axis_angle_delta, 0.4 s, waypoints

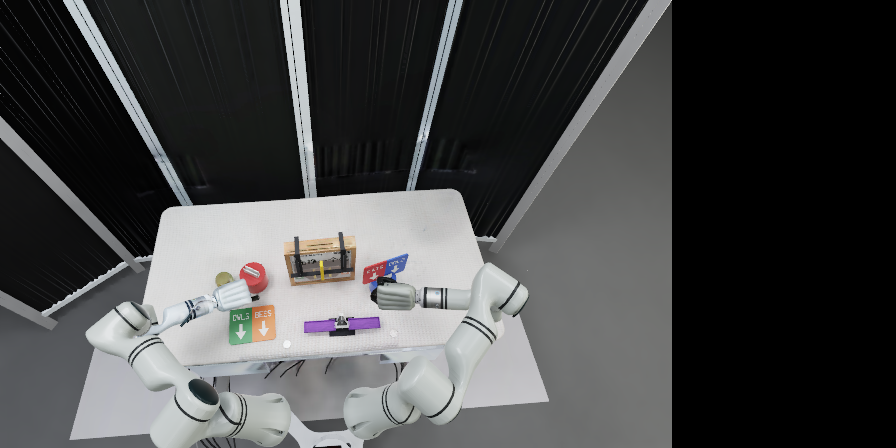R 348 -203 164, 55 11 -83, -20 98 0, 24, tips -16 97 109, -32 119 133, -29 87 77, -41 86 60, -60 81 54. L 377 248 56, 2 -3 -100, 23 -97 3, 74, tips 22 80 127, 43 141 142, 36 84 80, 49 85 63, 64 81 53. Camera -121 -46 1233, 55 -2 -83, -6 -100 -1

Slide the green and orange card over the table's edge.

right position: 0.0 0.0 0.0; gripper: 2.8; index: 0.0 0.0 0.0; little: 0.0 0.0 0.0
left position: 0.2 -1.3 -1.0; rotation: 0.23 -0.55 -0.81 6.1; gripper: 7.1; thumb: 0.0 0.1 0.0; index: 0.0 0.1 0.0; little: 0.0 0.0 0.0
